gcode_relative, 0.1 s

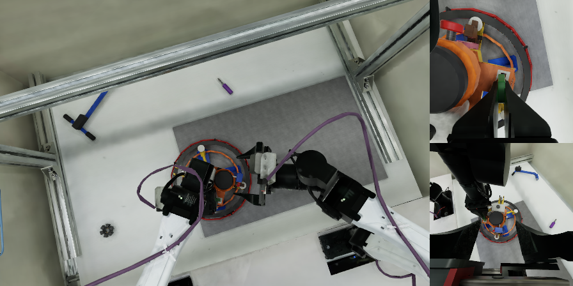R 271 -5 231, 34 88 -32, 93 -36 0, 85. L 233 76 119, -2 -10 -99, -96 26 -1, 8. Camera 233 70 956, 18 -5 -98, -28 -96 0

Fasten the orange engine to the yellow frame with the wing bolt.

T1 G91 G1 X2.5 Y-2.4 Z-9.8 A0.1 B0.2 C1.9 S85.9
T2 G91 G1 X0.0 Y0.0 Z0.0 A0.0 B0.0 C0.0 S0.0
